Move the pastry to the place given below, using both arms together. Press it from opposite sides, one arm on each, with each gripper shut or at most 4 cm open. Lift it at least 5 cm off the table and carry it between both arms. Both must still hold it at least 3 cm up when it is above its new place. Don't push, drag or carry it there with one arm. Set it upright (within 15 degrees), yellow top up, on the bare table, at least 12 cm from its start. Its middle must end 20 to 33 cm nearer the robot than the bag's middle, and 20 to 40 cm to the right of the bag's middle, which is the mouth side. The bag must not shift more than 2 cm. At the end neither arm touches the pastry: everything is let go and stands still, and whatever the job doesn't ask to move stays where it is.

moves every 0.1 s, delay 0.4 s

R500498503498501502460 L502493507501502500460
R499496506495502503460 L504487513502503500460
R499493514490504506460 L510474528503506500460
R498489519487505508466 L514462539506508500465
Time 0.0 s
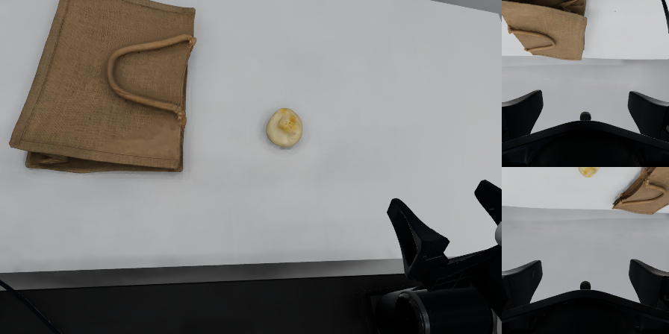C567 R564592285478546586403495477100 L425598278502552585400504500100

R497488528484507511479 L523456553507511499478
R496488534482509512493 L530455561508513499492
R496491541482510512500 L538460566508514498500
R496494544482511511500 L544465568507514498500
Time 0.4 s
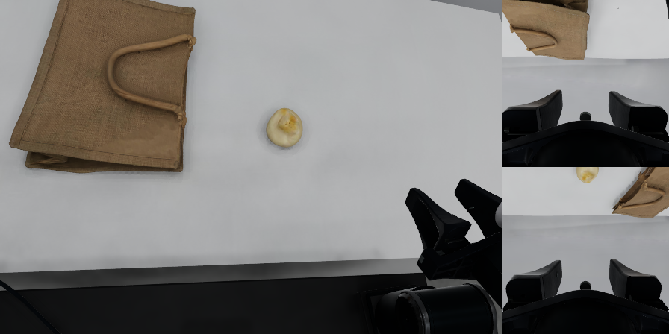C567 R563592286478551583402492479054 L425597281504554584400504502054

R496500547482512511500 L550475567506513497500
R496504550481513511500 L553482566505512498500
R496510551481513510500 L556492563504512498500
R496515552482513510500 L559499560504512499500
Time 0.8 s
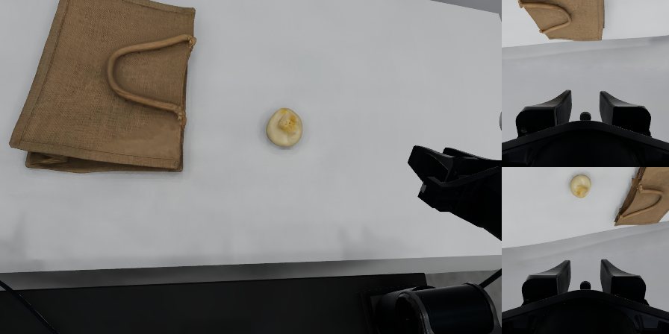C567 R562590297479568570403476494033 L435584302517550585402503518033

R497521551482514509500 L561509555504512500500
R497525550483514508500 L564515550503512501500
R498529548484514507500 L565524544502512502500
R498533546484514506500 L565527539503512502500
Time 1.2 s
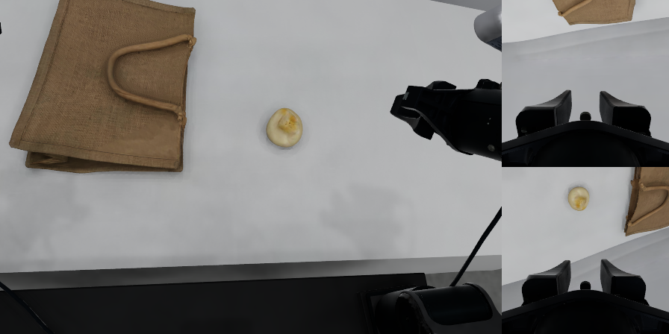C567 R560593310480580556406468511033 L449581321528548583405503530033

R499535542485514506500 L565534530502513502500
R499538539485514505500 L566538524502513503500
R499542536486514505500 L565543516501514503500
R500544534486514504500 L564546511500514503500
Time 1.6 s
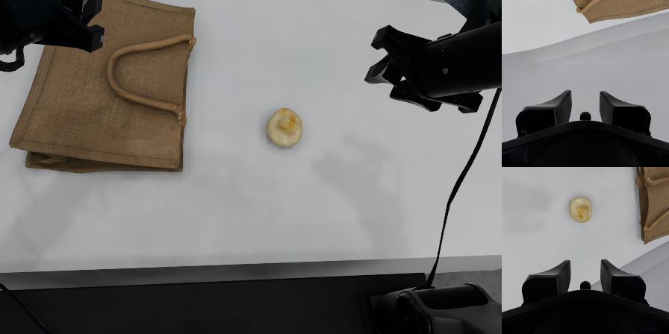C567 R558604327481591537412467535033 L471591341539551577411500545033

R500546530487514503500 L561549503499514503500
R501547528487513503500 L559552498498514502500
R501549524487513502500 L556555492497514502500
R501551521487513502500 L553557488496514502500
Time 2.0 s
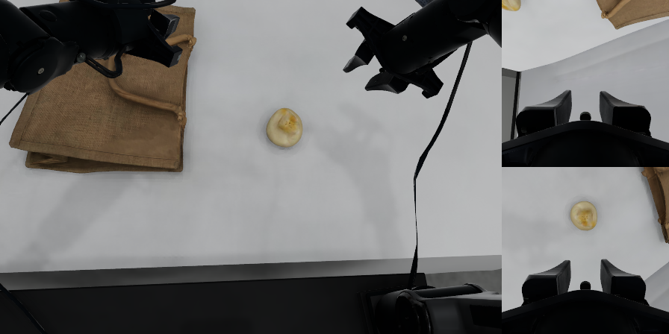C567 R557618338481596521420473553033 L491608348547555569419497558033

R501552517488513501500 L549559482496514503500
R501553515488513501500 L545560479495513503500
R501550512489512500500 L539558476495511503500
R502548510489511500500 L534556476495510503500
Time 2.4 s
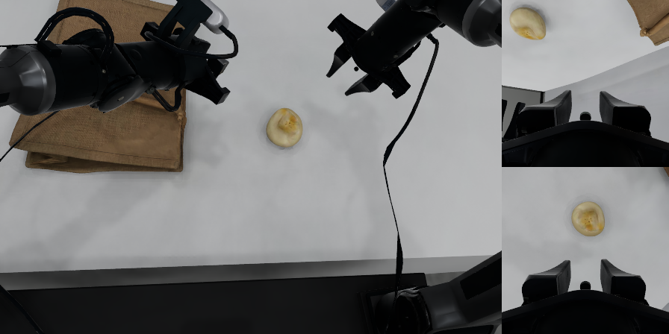C567 R557635346482598507428482568033 L509628347553562558429496570033

R502541507491509500500 L526547478495509502500
R502535505493508500500 L521540481496507501500
R501525503495507500500 L516528486497505500500
R501519503497506500500 L513519489498503500500
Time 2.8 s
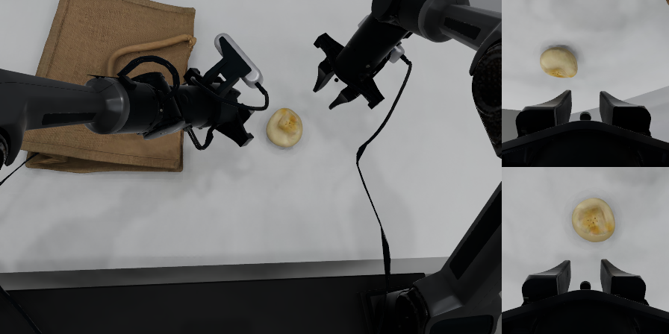C567 R557653349483598494438494578033 L521651340556569545439497579033

R501510504499504500500 L510508494
R501505504 L508500498
R501502504 L507497500
R501501504 L506496501
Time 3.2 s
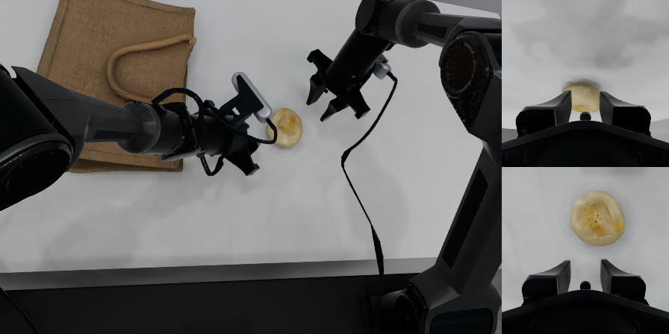C567 R557664349483598486444502583033 L526666334556574537445499583033

R501501504 L506497500
R501501503 L506497500
R501501502 L505497500
L503498500
hold
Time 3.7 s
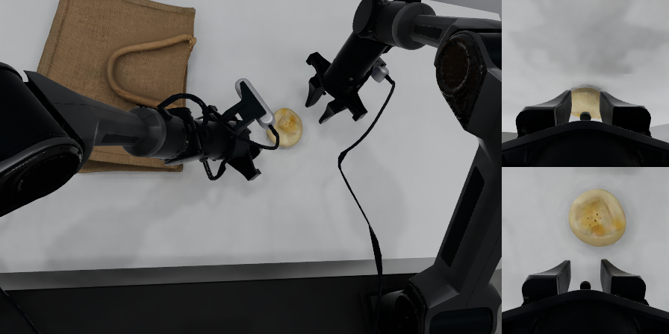C567 R557666349483598486445503583033 L527667333556575536446500584033

hold
hold
hold
R499502500 L502502502
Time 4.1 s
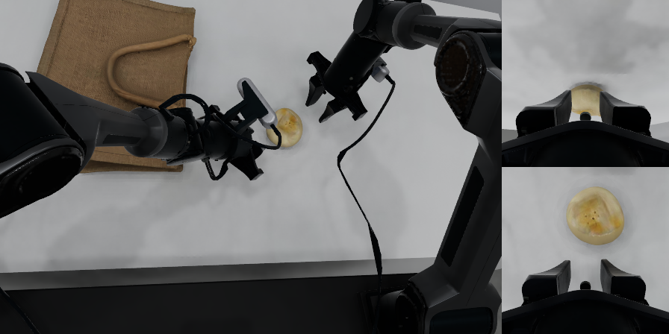C567 R557666350483598486446502584033 L528667333557574536446500584033

R499504501 L503504503
R498506501 L505505504
R498505501 L503505504
R497505500 L503505504
R496505500 L503505504
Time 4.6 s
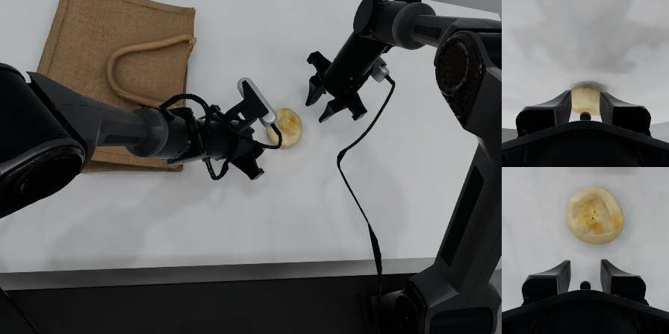C567 R557666350483598486446502584033 L528667333557574537446500584033

R496506500 L503506504
R496506500 L502506504
R495506500 L502506504
R495506500 L502506505
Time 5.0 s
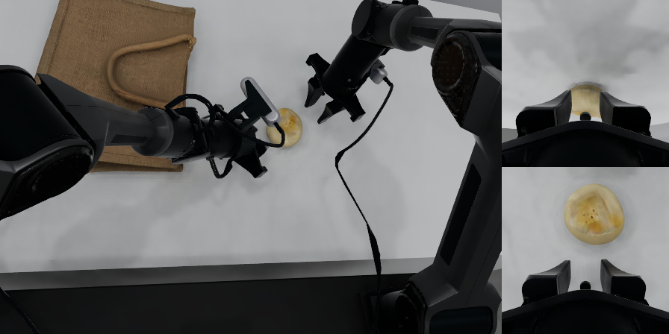C567 R557668350483598486446502584033 L530668334557573537445501584033

R495506500 L502507505
R495505500 L500507504
R494505500 L499508504
R494505500 L500508505
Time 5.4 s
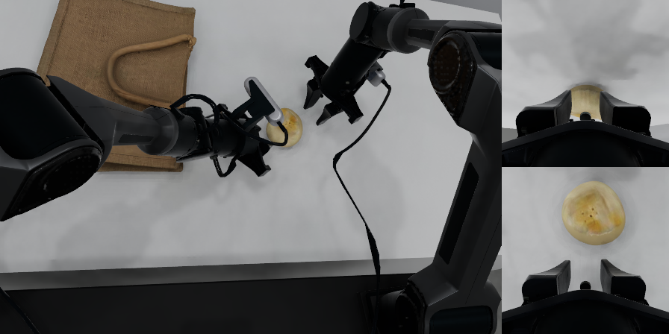C567 R557670350483598487447502585033 L532670336558573537446501584033

R494506500 L500508506
R494505499 L499507505
R495506499 L497508504
R495507499 L496510503
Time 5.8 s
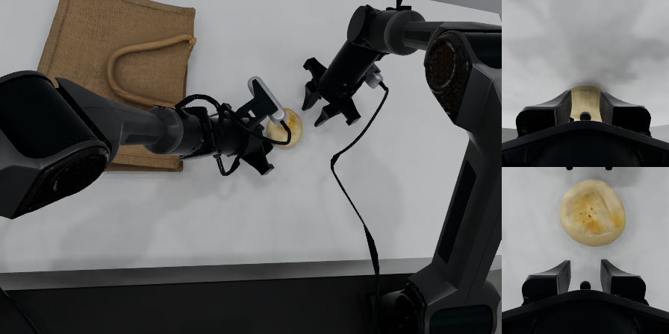C567 R557672351483598487447502585033 L534671337559572537446501584033

R496507499 L495509502
R496508499 L495509502
R496508499 L496508503
R496507499 L496507503
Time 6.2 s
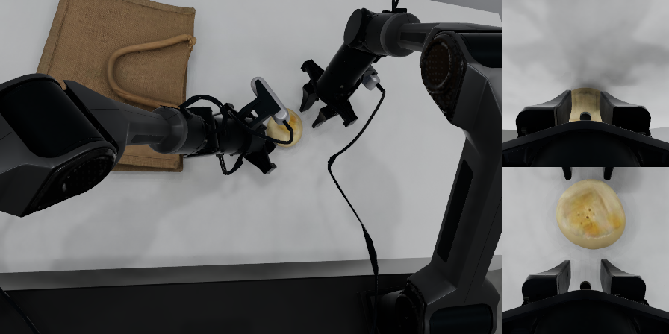C567 R556674351483598487447502585033 L535673338559572536446502584033

R496507500 L497507502
R496508500 L497507502
R496507499 L498506503
R496508499 L498506502
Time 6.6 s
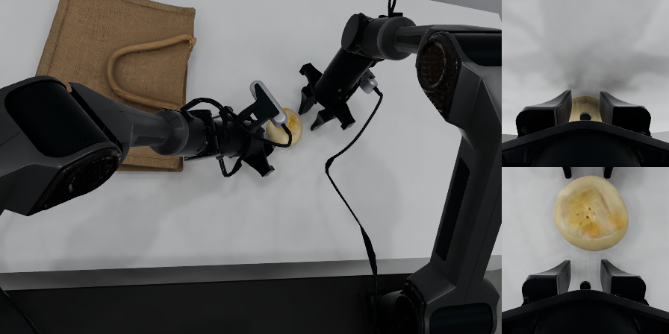C567 R556676351483598487448503585033 L534676338558573536446501584033

R500500500500500500500 L500500500
L500500500
hold
R498501499
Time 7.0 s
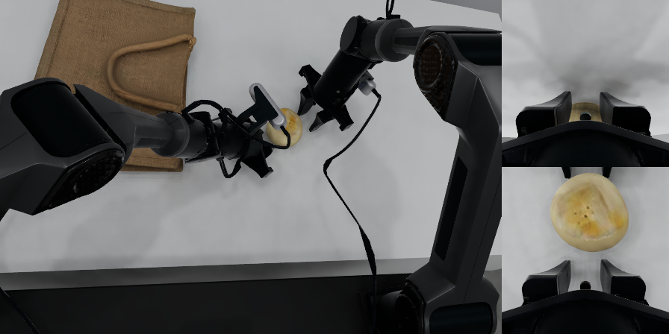C567 R556678351483598487448502586033 L534677338557573536446501584033

R498501499 L498501500
R498501499 L498502500
L498502500
L498501500
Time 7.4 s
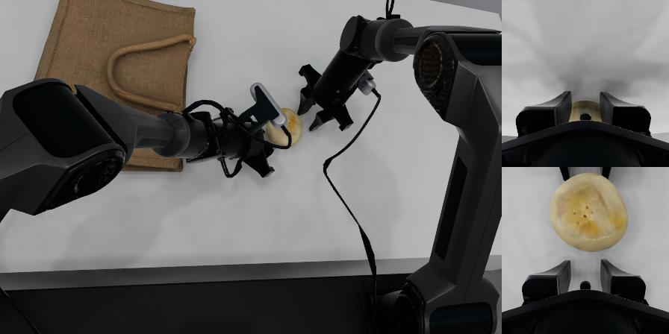C567 R556678351482598487449502586033 L535677338558573537446500584033

hold
R498497497 L500500501
R494493494500499500500 L500500503
R489493491 L503500504
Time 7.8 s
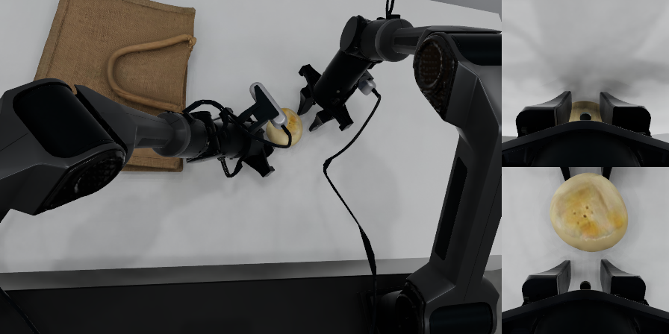C567 R556678351482598487449502586033 L535677338557573537445501584033

R484494488500498500500 L504500505
R485494489500498500500 L504501505
R486494491 L504501505
R490494493 L504499504
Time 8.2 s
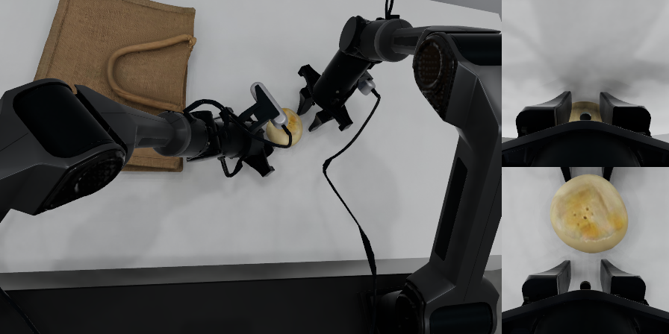C567 R555678350483598487448502585033 L535677339557574536446500584033

R491495492 L503498503
R493496491 L502497502
R493496490 L502496502
R493492490497499501500 L502491502
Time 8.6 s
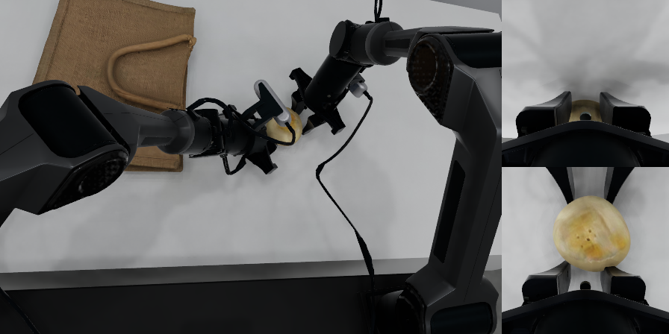C567 R551677349483598488446501584033 L536677340557574537446500584033

R493488490497498501500 L502486501
R493477489497498501500 L502474502
R494467489497499501500 L503464502
R495460488497499501500 L505455501
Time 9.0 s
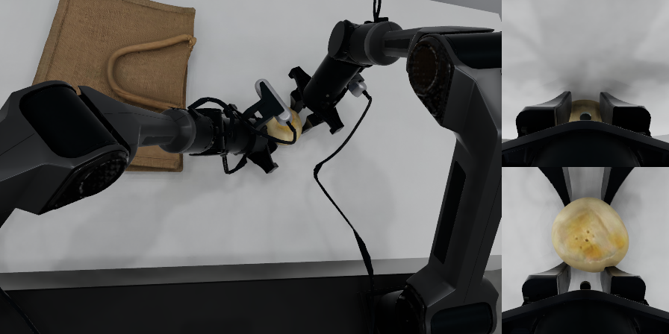C567 R551677349484598490447500585033 L536677340556574536446500584033

R495458486496499500500 L505452500
R493463480496499500500 L504456495
R492468476495498500500 L502460490
R492480477495498500500 L502471492
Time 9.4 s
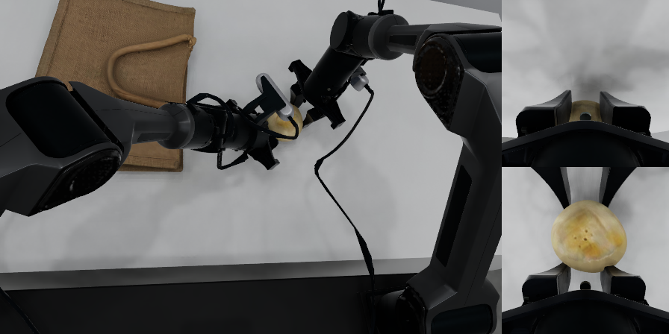C567 R550672349483598490447499585033 L536674340555575536445500584033

R494490480495498500500 L504481496
R495496484495498500500 L505486499
R495498485496497500500 L505487500
R495498485496497500500 L505487500
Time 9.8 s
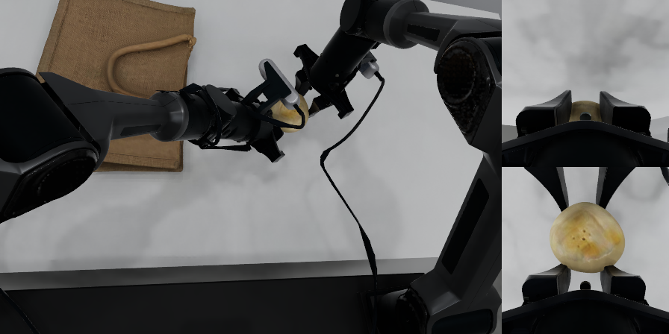C567 R549659348482598492448498585033 L536662339556574537445501583033

R495497486496498500500 L505487500
R496498488496498500500 L505488501
R496499489496498500500 L505489502
R496501490496498500500 L504491502
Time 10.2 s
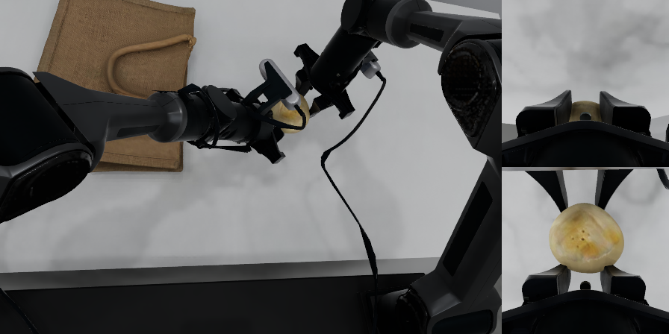C567 R548658347482598491448498585033 L536661338556575536445501584033

R496502491497498500500 L504491503
R496502492497499500500 L504491504
R495502492497499500500 L504491504
R496502492497499500500 L504491504
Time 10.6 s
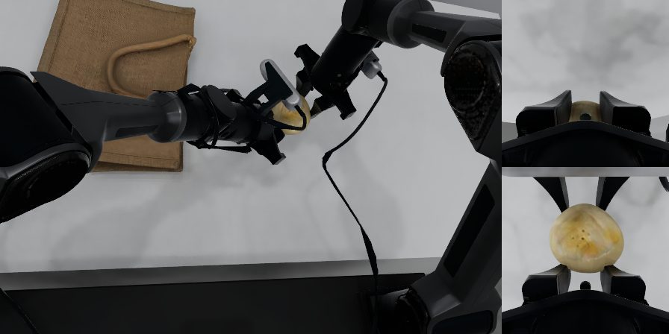C567 R548657346483598491447499585033 L536660337557574535446501584033

R491502483497499500500 L500491495502500498500
R487502473497498501500 L495491485
R483502463498498501500 L491491474500501500500
R486503472 L493491483503499497500
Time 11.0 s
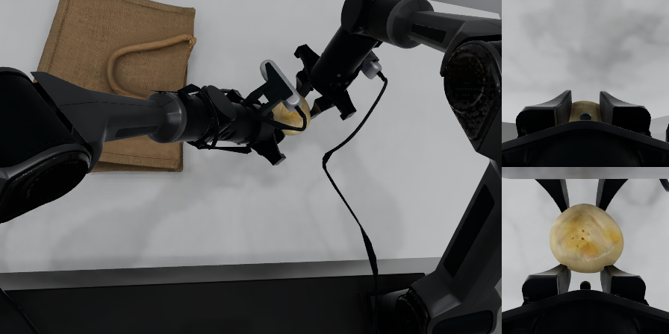C567 R548657346483598490447499585033 L536660337557574535446501584033

R484503470 L494491486502499497500
R488503480 L494490491504498496500
R491502485 L497490495504497496500
R489503477497501501500 L495490487503497496500
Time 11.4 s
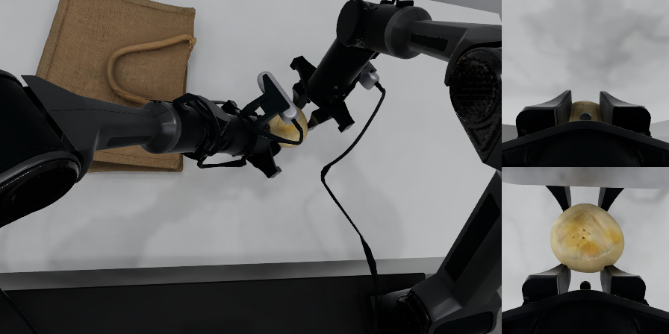C567 R547656340484598489446501584033 L534660331556576533448502585033

R486502468 L492489478502498495500
R487502470 L494489481502498494500
R486502469 L494490479503498494500
R485502467 L493489477503498493500
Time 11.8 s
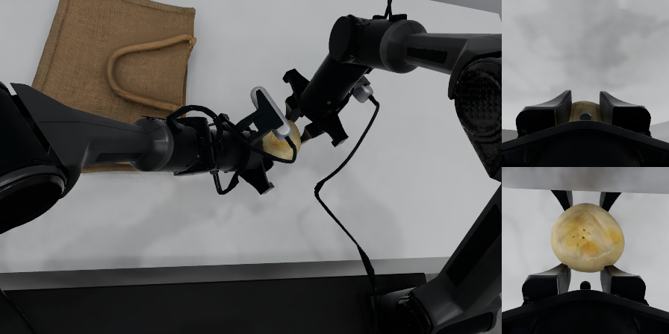C567 R543657332483598489445500583033 L530661324554577534448499585033

R488502476 L496488487504497493500
R489508478 L498494489503497493500
R489513479 L499500489504497494500
R491525485 L500512496504497494500
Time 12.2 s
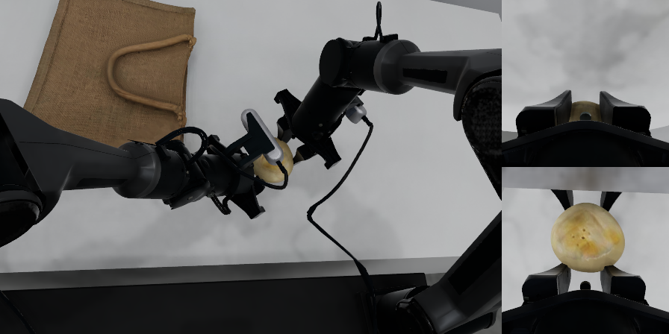C567 R539657321484598487445502583033 L526660313554578533448500585033

R495531492 L504518504504497494500
R498532499 L507519510504498493500
R499529500 L508516511504498493500
R500525499 L508512510504498493500
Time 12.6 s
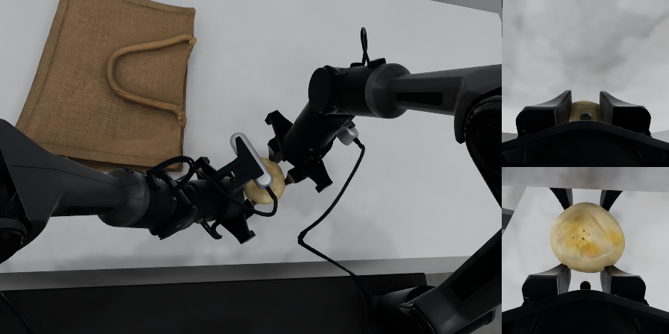C567 R536659313484598487445502583033 L523663304554578532448500585033

R500521500 L508509511504498494500
R500518500 L508506511504498494500
R500516499 L508503511504498494500
R501513498 L508500510503499494500
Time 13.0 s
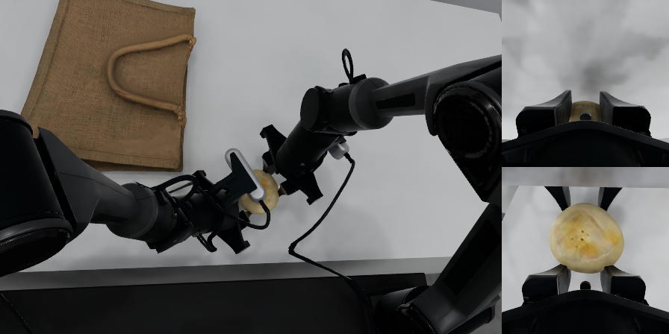C567 R535668312483598488446501584033 L522671303554577533447500585033

R501512498 L509499510503499494500
R501512499 L510500511503499494500
R501513500 L509501511504498494500
R501512500 L509499511504498494500
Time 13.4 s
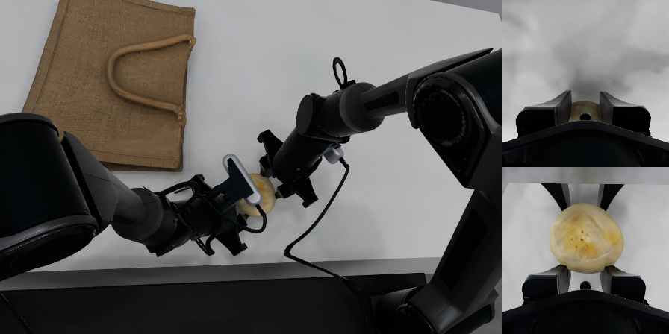C567 R534673312483598488446501584033 L522676303554577534447500585033

R501509498 L509498511504498495500
R500506497 L507497511504499495500
R501505497 L506497510503499495500
R501505497 L505497510503498495500
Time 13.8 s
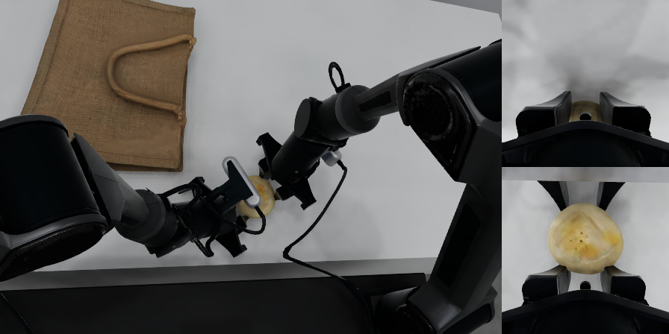C567 R535675312483598489446500584033 L522677303554577534447500585033

R501505497 L505497509503498495500
R501505497 L505497509503499495500
R501505497 L505497509503499495500
R501505497 L505497509503498495500
R501505497 L505497509503498496500
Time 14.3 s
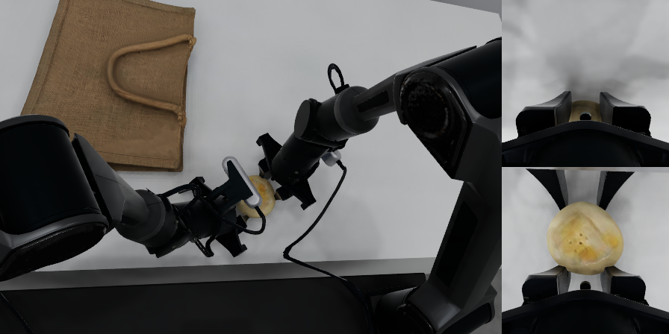C567 R535676313483598489446500584033 L522677303555577534447500585033

R501505497 L505497509503498496500
R501505497 L505497509503499496500
R501505497 L505497509503498496500
R502505498 L504498508503498496500
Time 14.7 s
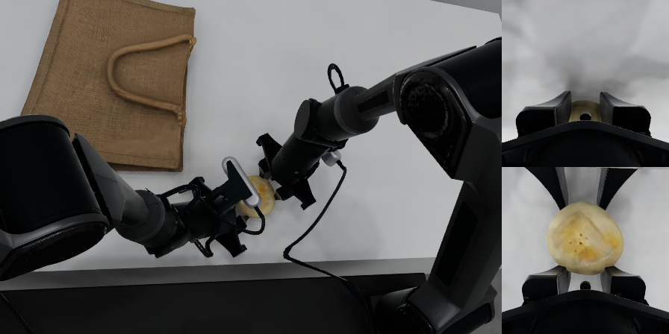C567 R535676313483598489446500584033 L522677303555576534447500585033

R504504499 L502499508503498496500
R506504500 L500501507503498496500
R508503501 L497502506503498496500
R514502505 L491501503503498496500
R519501508 L484500499502498497500
R524488512499500500540 L478486496501498498540
R527476518501500499540 L473473493500498500540
R525461522503500499540 L473460492500499500540
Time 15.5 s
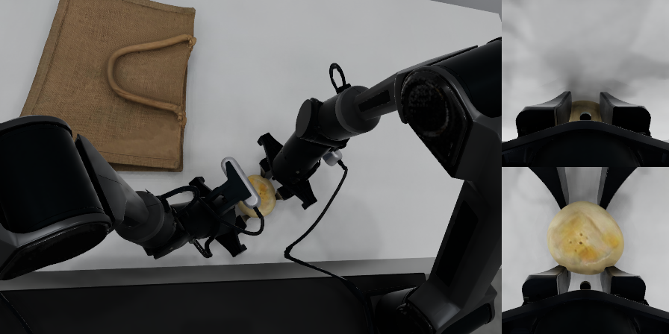C567 R535676313483598489446500584033 L522677303557575535447500585033

R523451524504501500534 L474455492499499501535
R516464520504501500521 L479474494498499503521
R511481516503502499507 L484494496498499504508
R507493514504502499500 L487508498498499505500
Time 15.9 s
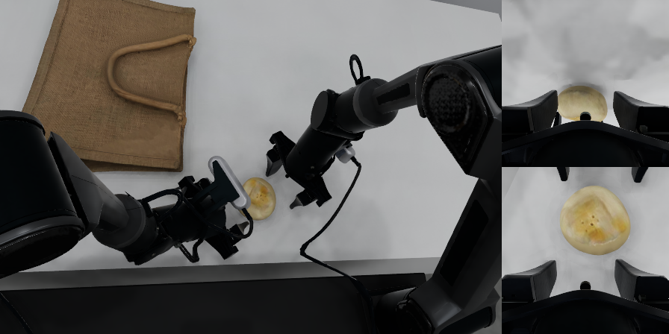C567 R541672313483597484445504583073 L518669302560571538447500585071

R506496514504502499500 L487511499498498505500
R506497515505502500500 L488510499498498504500
R506497515505502500500 L489510500498498504500
R505497513504502500500 L491508500499499503500
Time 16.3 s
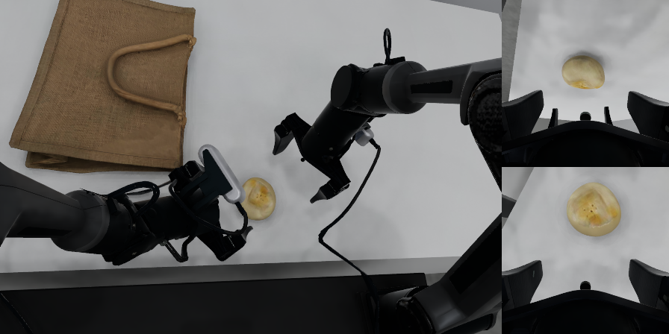C567 R544662315483597483444504583099 L516657300561570537447501585099

R503498510503501500500 L494506500
R501499506 L496504500
R500500503 L498503500
L499502500
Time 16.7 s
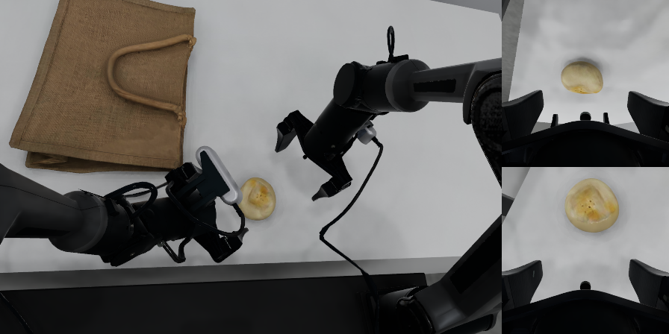C567 R545662316483597484445504584099 L514658300559571537447500585099

hold
hold
hold
hold
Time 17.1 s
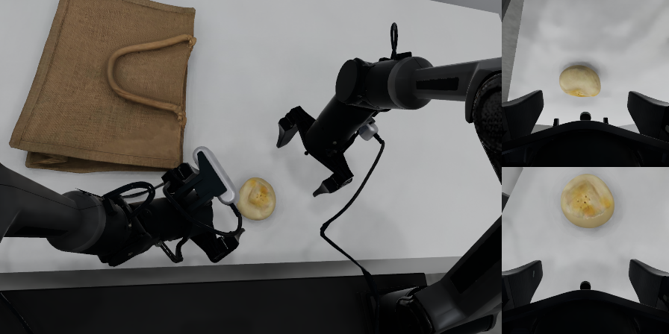C567 R546661318483597486446502584099 L513659300558572537446500584099

hold
hold
hold
hold
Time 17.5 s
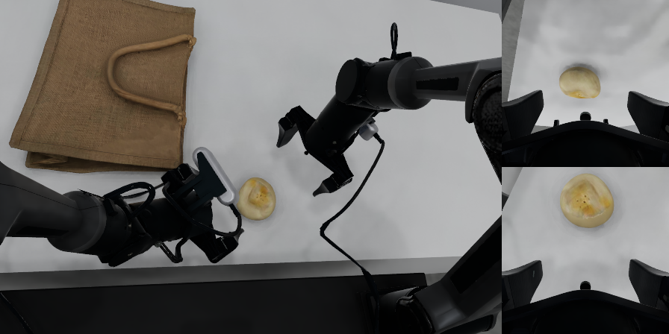C567 R546661318483597486446502584099 L513660300558573537446500584099

hold
hold
hold
hold
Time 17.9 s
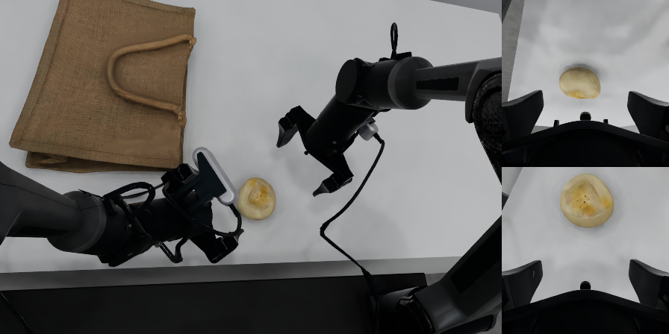C567 R546661318483597486446502584099 L513660300558573537446500584099

hold
hold
hold
hold
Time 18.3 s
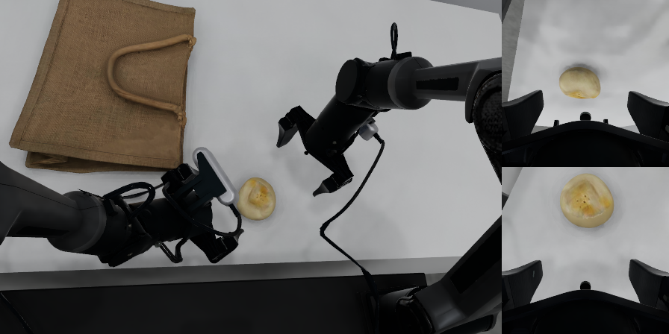C567 R546661318483597486446502584099 L513660300558573537446500584099

done
